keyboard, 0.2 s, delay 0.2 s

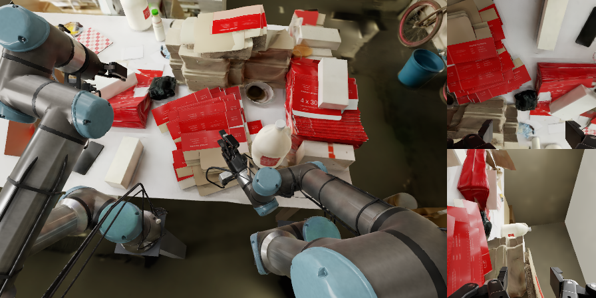R 3 791 459, -48 5 87, 9 -99 10, 56. L -330 542 516, 4 87 48, -100 2 5, 87. Camera 1070, 1 89 46, 100 -1 0

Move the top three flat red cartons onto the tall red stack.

R> d3 f42 s34 k3 e5 l3 x12
